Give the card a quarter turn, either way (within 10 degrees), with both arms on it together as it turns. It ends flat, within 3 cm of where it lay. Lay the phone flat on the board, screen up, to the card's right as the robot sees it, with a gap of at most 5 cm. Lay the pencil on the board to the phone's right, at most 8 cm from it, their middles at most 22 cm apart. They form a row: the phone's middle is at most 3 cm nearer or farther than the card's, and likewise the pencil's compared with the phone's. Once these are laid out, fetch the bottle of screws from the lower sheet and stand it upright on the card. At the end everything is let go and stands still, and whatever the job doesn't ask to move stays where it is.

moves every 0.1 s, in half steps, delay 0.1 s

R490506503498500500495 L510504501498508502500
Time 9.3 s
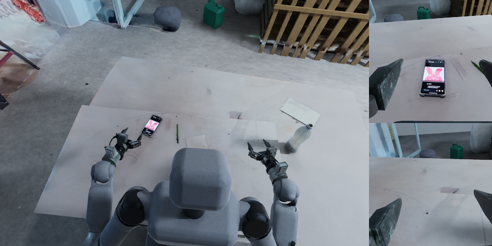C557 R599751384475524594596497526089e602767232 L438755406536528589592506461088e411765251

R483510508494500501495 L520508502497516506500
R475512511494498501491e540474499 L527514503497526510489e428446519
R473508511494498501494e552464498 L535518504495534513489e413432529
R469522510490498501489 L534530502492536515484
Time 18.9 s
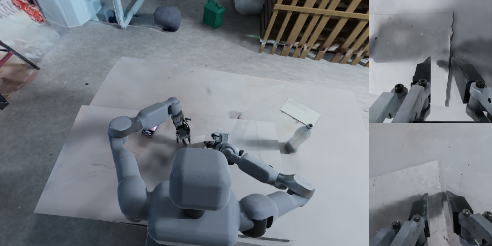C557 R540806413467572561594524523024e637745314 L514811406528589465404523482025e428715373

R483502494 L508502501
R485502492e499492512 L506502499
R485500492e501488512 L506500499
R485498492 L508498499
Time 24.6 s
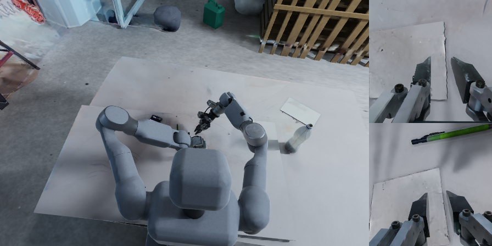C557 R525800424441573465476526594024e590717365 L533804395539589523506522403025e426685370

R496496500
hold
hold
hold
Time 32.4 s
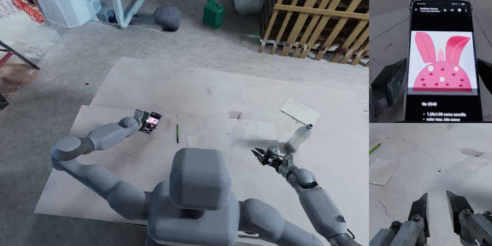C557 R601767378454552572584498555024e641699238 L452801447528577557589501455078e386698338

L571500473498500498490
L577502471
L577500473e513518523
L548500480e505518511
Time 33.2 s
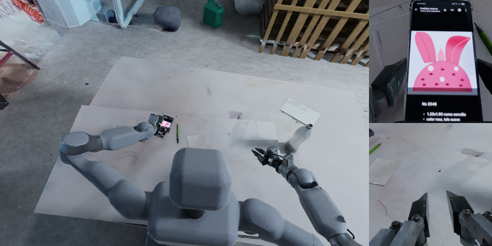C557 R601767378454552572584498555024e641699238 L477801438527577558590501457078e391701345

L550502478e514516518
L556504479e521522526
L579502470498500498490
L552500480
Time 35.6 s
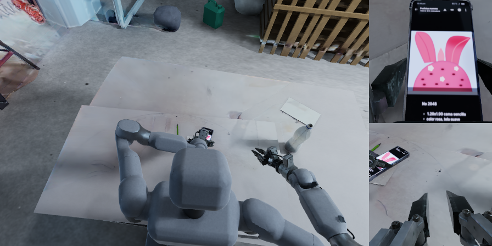C557 R601767378454552572584498555024e641699238 L543800414525577559592500461078e438720375

L541502487
L552502484
L575502473500500498490
L544502485
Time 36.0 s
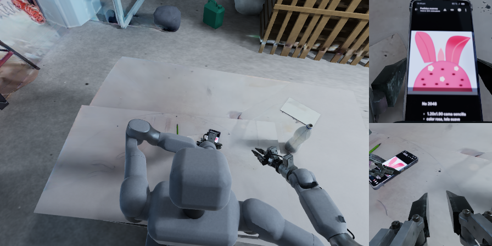C557 R601767378454552572584498555024e641699238 L554800411525577559592500462078e449723377

L539514487
L548526484500496502490
L554528477
L527540489
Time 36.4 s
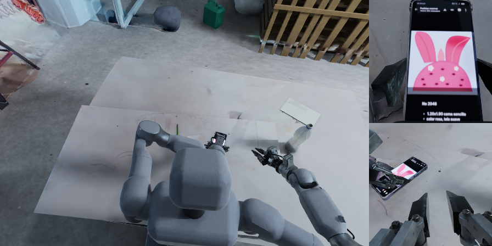C557 R601767378454552572584498555024e641699238 L562803407524577559593499463078e458726377

L504550503
L498544500
L500526498
L502510500500500500514
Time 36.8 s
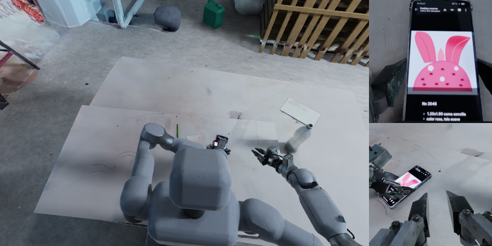C557 R601767378454552572584498555024e641699238 L564810407524577559593500463078e462730376

L500504498500500500511
L500502498500502500509
L500504498
L500504498
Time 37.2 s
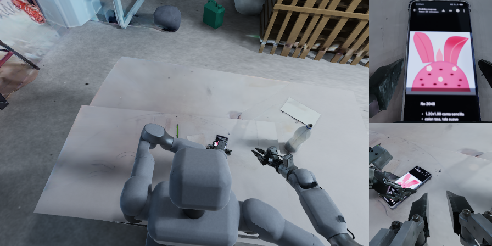C557 R601767378454552572584498555024e641699238 L565811407524577559593499463087e462730376

L498504498
hold
L498478498
L500454500
L504438502
L502442502
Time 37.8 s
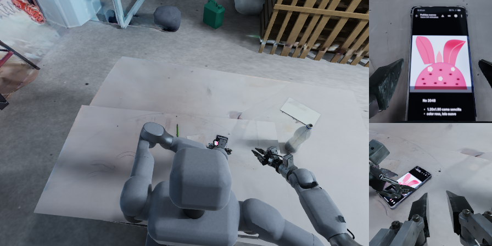C557 R601767378454552572584498555024e641699238 L564804407524577559593500463087e462727377

L500466502
L500486502
hold
hold
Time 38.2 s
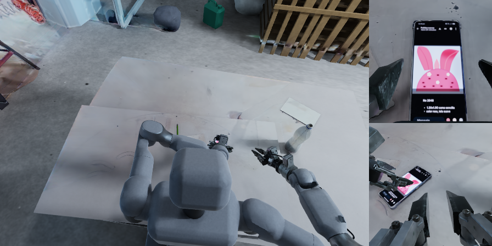C557 R601767378454552572584498555024e641700239 L565800407524577559593499463087e461724378

R479504509498502500500 L498474500
R460510519498506500500 L494448501
R434512522496504500500 L472444505504504498500
R428514523496504498500 L446460505503510496500
R428510525496502498500 L434472502504510498500e413458498
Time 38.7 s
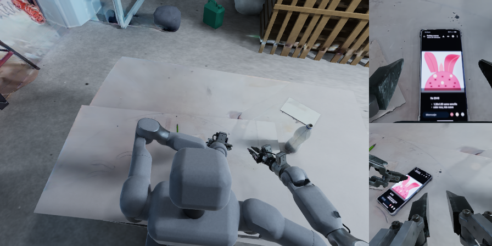C557 R595769383459554573587499550024e644700244 L560792408526576559592499461087e456720378

R428512523496502500500 L436476500506512497500e415458494
R430512525496504498500 L436482500505514495500
R428514521496504498500 L428488503504512498500
R447506512 L453492498502508498500
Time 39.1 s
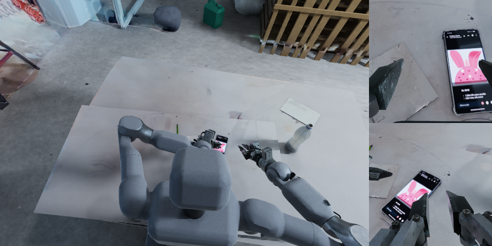C557 R583772388463557573589499545024e649703256 L546788409533574559589498454087e437714376

R449508512496500500500 L456490499504508498500
R446512523496504498500 L443488499506510497500
R428512525496502498500 L426488503506510497500
R447508512 L453492498502508498500
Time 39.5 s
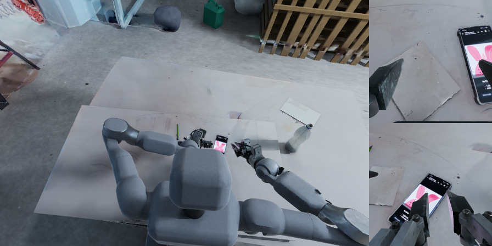C557 R572775393467560573591500541024e652705272 L534785410539571559585498447087e419711369

R449506514498500500505 L452492500502506498500
R446512523496506500505 L444488501503510496500
R430514525496504498500 L424490505504510498500e404500425
R451510514 L454492500504508498500e439506449
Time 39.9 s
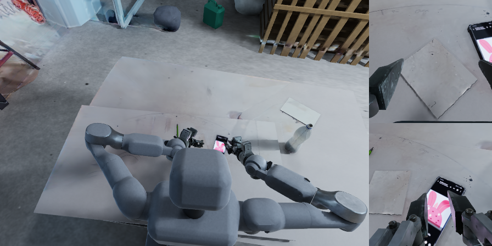C557 R564777397470562573592500538028e653707286 L524784410543569558582497442087e406708360

R452510516498500500500e490530564 L456492499502506498500
R451514524496506500500e484540581 L445490499503510496500
R432518524496506500500 L424488507505508495500
R454510516 L450494502502506498500
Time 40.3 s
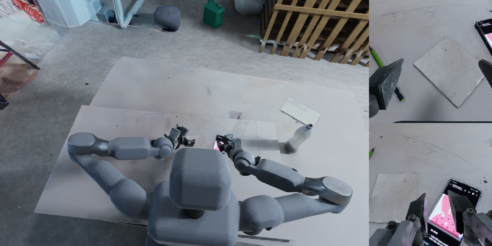C557 R555780401473564572594500535029e650712302 L513781411549566557578497437087e392708347

R452510516498500500500 L452492504502506500500
R451514524496506498500 L442488505504510498500e452504417
R435514528496506498500 L422488507506508497500e448506400
R454506520 L450494506504504498500
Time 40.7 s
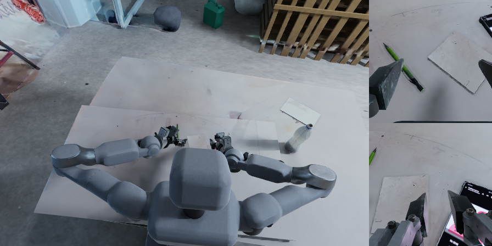C557 R544783406477566571595500530029e644718319 L500779411554563555572498431087e381707330

R454508520498502500500e468532548 L450494506502506498500
R451514524496506500500e455540558 L440490503503510496500
R435518526496506500500 L417488514506506497500
R456510519 L449494508
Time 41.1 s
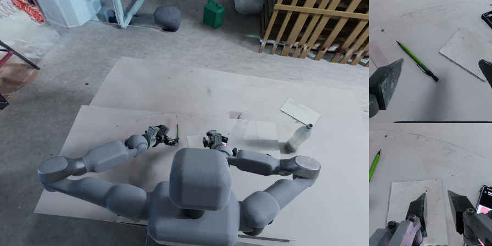C557 R535786410480568571596500527029e635723332 L489777411560561553568498426087e376706315

R456510517498502500500 L451492510504504498500
R451514524496506500500 L442488505503510496500
R437516528496506500500 L417488514504508498500
R458510519 L445492513504504498500
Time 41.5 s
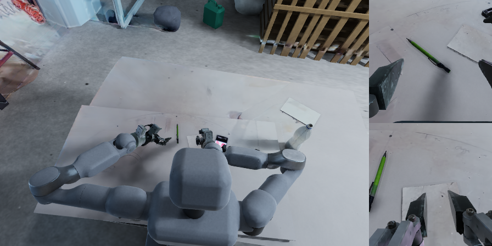C557 R525789414483570570597500523029e625728342 L478775411564558550563498422087e373706305

R458510519498504500500 L445490515504504498500
R453516524496506500500 L440488505504510498500
R437518528496506500500 L417486516506506497500
R460510519 L445490513506504497500
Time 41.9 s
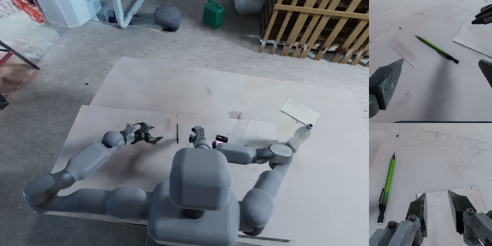C557 R516792419486571569598500520029e615731350 L467773412569555547558498418087e373706297

R458510519496504500500 L445490513504504498500
R453516524496506500500 L438488507504510498500
R439518530496506500500 L417486516506508497500
R460514517 L441490513504504498500
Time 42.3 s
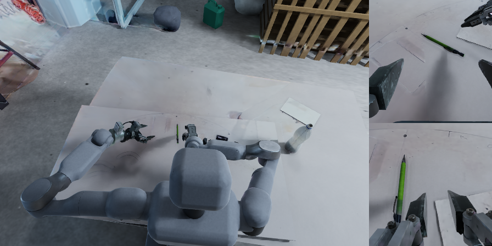C557 R508795423488573567599501517029e605733355 L458771413573553544553499415087e372706294

R464510518498504500500 L445492513504502500500
R464512518498506498500 L448490506506506497500
R460512517498506500500e449492524 L441490509506506497500
R465510514498504500500e458486519 L451494508
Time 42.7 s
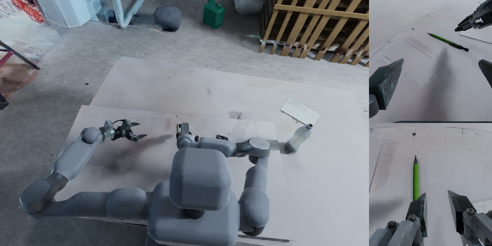C557 R500798426491575566599501512029e594735359 L446769414576549542548501412087e372706293

R476506515 L461496509502502500500
R479504513498502500500 L472494505
R483504508 L477494507502502500500
R485502508 L482494504
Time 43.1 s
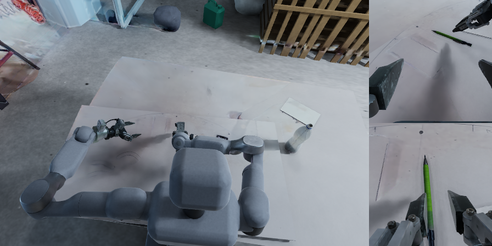C557 R496800429492576565599501511029e589733362 L440768414577549541547501412087e372706293

R485502508e481480512 L483494506502504500500
R485502506500502500500e479478513 L484494504
R489498509 L485494506
R489502505 L486496504502502500500
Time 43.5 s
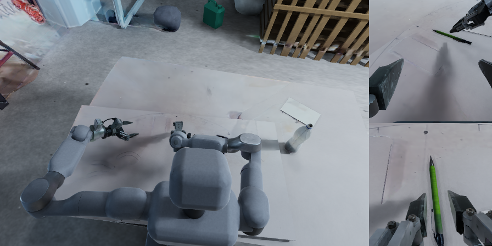C557 R493800430493576565599501510029e586731363 L437768415578548540545501411087e372706294

R494502503 L492496503
R496500500e495490505 L497498504
hold
R498496502
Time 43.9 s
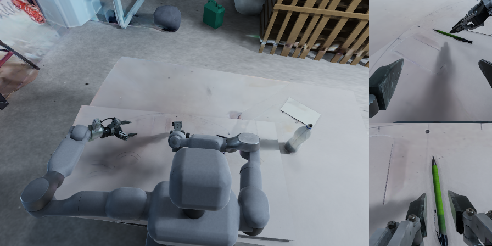C557 R493801430493576565600501510029e584731364 L436768415578548540545502411087e372706294

R498498502
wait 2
R500510504
R505522505
R506528503
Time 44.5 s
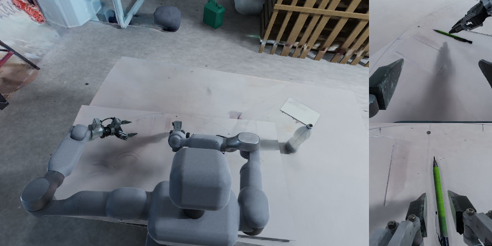C557 R493802431493575565599501510029e584731364 L436767415578548540544502410087e372706294

R504530500
R502524500
R500520498
R500510498498500500472
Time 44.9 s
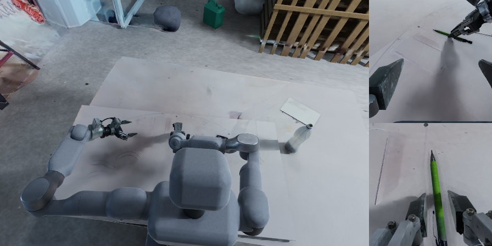C557 R493806431493575565599501510029e584732363 L436767415578548540544502410087e372706294

R500504500498500500472
R500502500500500500481
R500500500500500500493
R500500500500500500493
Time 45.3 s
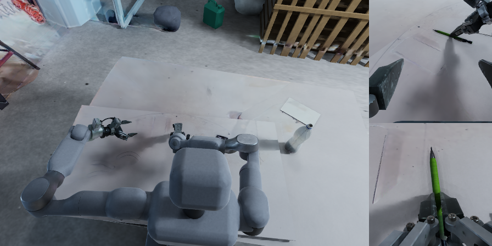C557 R493807431493576565599501510009e584732363 L436767415578548540544502410087e372706294

R500500500500500500493
R500478500
R500456500
R498444502
R498446502
R500468502e503474508
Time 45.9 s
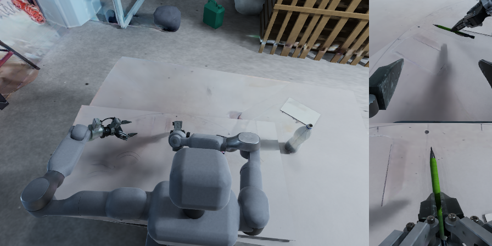C557 R493800431493576564600500510009e584730364 L436767415578548540544502410087e372706294

R500486502e500482504
hold
hold
hold
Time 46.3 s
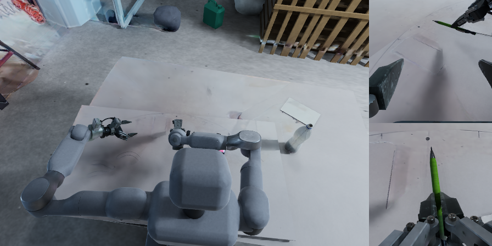C557 R493797431493576565599501510009e585727364 L436767415578548540544502410087e372706294

hold
R523500491
R548500484500504500493
R568500480
R570498477500504500493
R572500477500506500493
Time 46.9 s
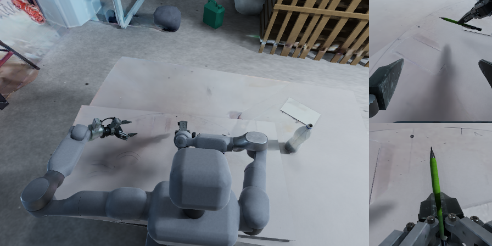C557 R504797427494576565600501508009e594726362 L436767415578548540544502410087e372706294

R543498487
R544500485e533476490
R558500479500504500493e546472484
R576498479500506498493
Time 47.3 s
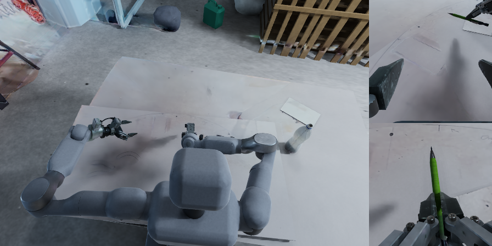C557 R513797424495576565600502505009e602724359 L436767415578548540544502410087e372706294

R546500484
R546500484
R558498479502504500493
R574500477502506498493e554480467
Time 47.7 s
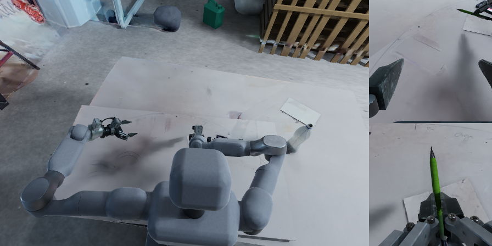C557 R524797421497576565600501503009e611721355 L436767415578548540544502410087e372706294

R544500483e532476482
R544498485500502500493
R556498481500504500493
R576500477
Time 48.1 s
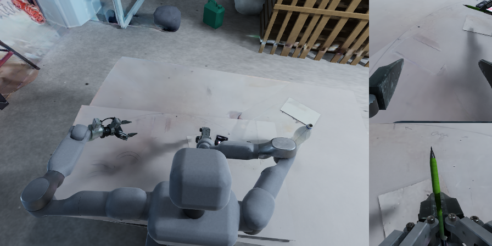C557 R535797417499576565600501500009e619718350 L436767415578548540544502410087e372706294

R545500487
R546500484500504500493
R556498481
R574500477500506500493
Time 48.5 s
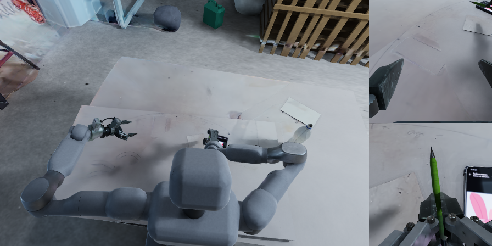C557 R548797413501576565600501497009e629716341 L436767415578548540544502410087e372706294

R548498484
R544498485
R556498481500502500493
R576500477500506500493
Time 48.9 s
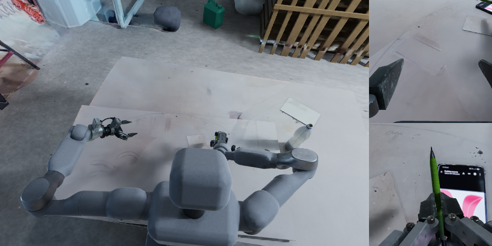C557 R559797409503576565600501495009e636715332 L436767415578548540544502410087e372706294

R546500484
R546500484500504498493
R556498481500504500493
R574500477500506500493
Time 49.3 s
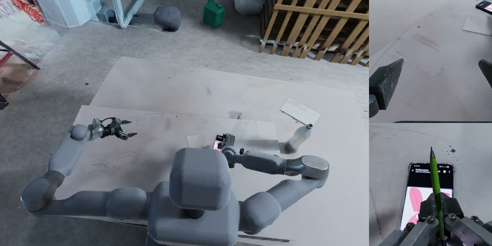C557 R570797406504576565600501492009e643713322 L436767415578548540544502410087e372706294

R548500484
R544512485
R552522484500502500493
R560528479498506498493e518510447
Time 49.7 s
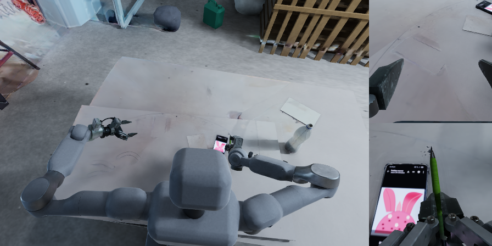C557 R580798403506576565599501490008e647712313 L436767415578548540544502410087e372706294

R533538486e507520477
R510548497
R504540498
R502528498
